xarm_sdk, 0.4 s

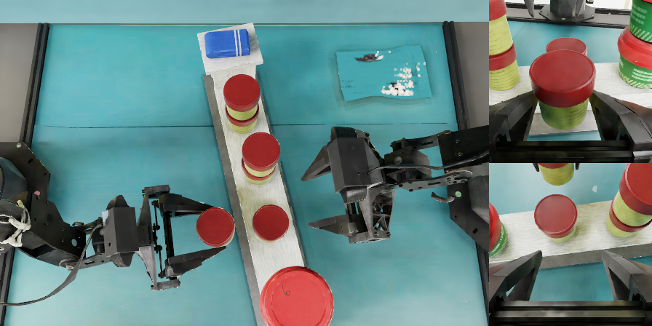R -35 -99 176, -9 67 -74, 99 11 -1, 64. L -75 53 138, 15 -97 -20, -99 -15 0, 52. Camera -166 1 797, 29 1 -96, 0 -100 -1
right.set_servo_cartesian([-34.9, -99.2, 175.6, -179.1, -42.6, 95.9])
right.set_gripper_position(842)
left.set_servo_cartesian([-75.3, 52.7, 138.1, -179.9, -78.7, -81.2])
left.set_gripper_position(685)

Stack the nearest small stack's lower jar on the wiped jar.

right.set_servo_cartesian([-51.3, -95.5, 152.7, -180.5, -42.2, 97.4])
right.set_gripper_position(848)
left.set_servo_cartesian([-75.7, 52.8, 137.8, -179.8, -78.6, -81.4])
left.set_gripper_position(454)
